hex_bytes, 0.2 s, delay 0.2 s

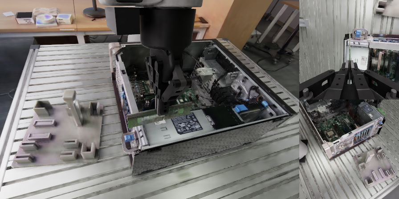R 50 216 183, 11 95 -30, -30 32 90, 2. Camera 466, 9 74 66, 99 -12 0

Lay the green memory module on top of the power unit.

748821867878800801FFB
